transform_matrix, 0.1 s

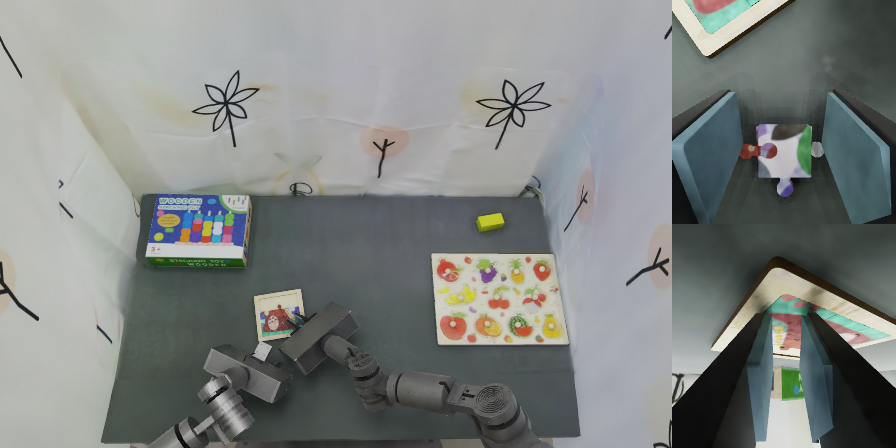R 446 87 24, 52 49 -70, -67 74 2, 13. L 353 151 30, 38 -19 -90, -44 -90 0, 40. Camera 19 -17 1295, 47 1 -88, -1 -100 -2
right matrix: -0.529 -0.671 0.520 0.446 -0.459 0.741 0.490 0.087 -0.714 0.020 -0.700 0.024; gripper: 0.013
left matrix: 0.811 -0.443 0.383 0.353 -0.401 -0.897 -0.188 0.151 0.427 -0.001 -0.904 0.030; gripper: 0.040

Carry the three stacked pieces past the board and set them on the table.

right matrix: -0.529 -0.669 0.522 0.448 -0.459 0.743 0.487 0.087 -0.714 0.018 -0.700 0.028; gripper: 0.014
left matrix: 0.806 -0.447 0.387 0.355 -0.403 -0.895 -0.193 0.151 0.433 -0.001 -0.902 0.043
